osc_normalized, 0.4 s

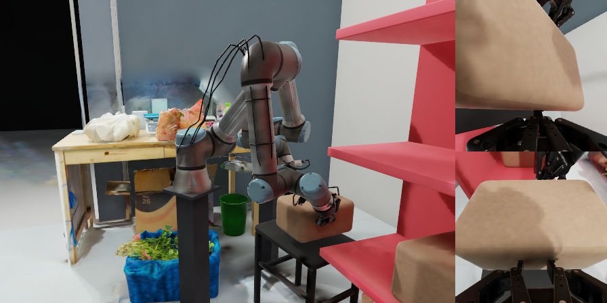R -283 -78 66, -53 29 -80, 50 87 -1, 43. L -464 29 73, 0 -77 -64, -33 -61 72, 0. Camera -785 1114 557, 59 -78 -21, -79 -61 0

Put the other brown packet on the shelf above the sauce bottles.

[-0.054, 0.027, 0.118, 0.007, 0.001, -0.003, 0.03, -0.051, 0.029, 0.119, 0.000, 0.000, 0.000, 0.99]
